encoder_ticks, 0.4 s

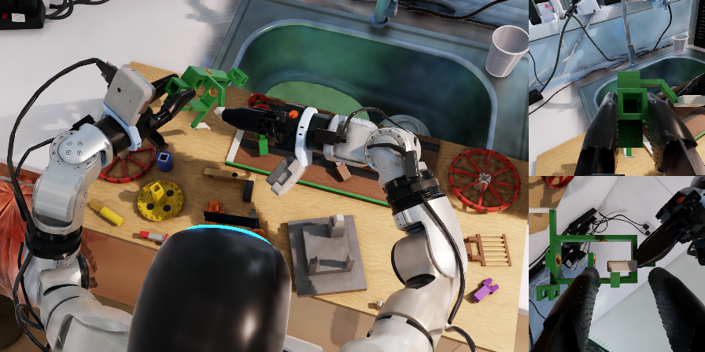R joints -68 -33 35 27 -72 -53 -16, 344 60 203, 18 97 -15, -58 23 78, 44. L joints -34 43 18 -30 -34 66 -29, 360 142 227, 84 -53 -14, -55 -82 -17, 20. Camera -90 -50 860, 47 8 -88, 16 -99 0
1276,1673,2446,2355,1229,1446,1864,44,1665,2534,2249,1708,1664,2796,1717,20

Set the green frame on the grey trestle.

1258,1708,2462,2378,1215,1463,1871,44,1665,2534,2249,1708,1664,2796,1717,0
